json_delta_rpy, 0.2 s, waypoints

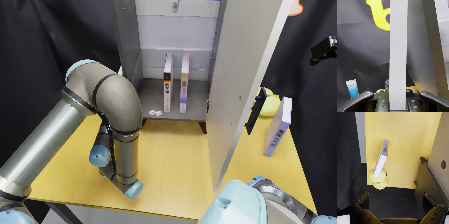R 377 -417 580, 49 -1 -87, 0 100 -1, 87. L 608 247 197, 100 -4 -5, -5 -97 -22, 17. Camera -116 -4 908, 69 1 -73, 2 -100 0

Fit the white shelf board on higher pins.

{"left": {"position": {"x": -3.0, "y": 1.9, "z": 17.6}, "rotation": {"roll": -1.1, "pitch": 0.3, "yaw": 0.0}, "grip": 0.00}}
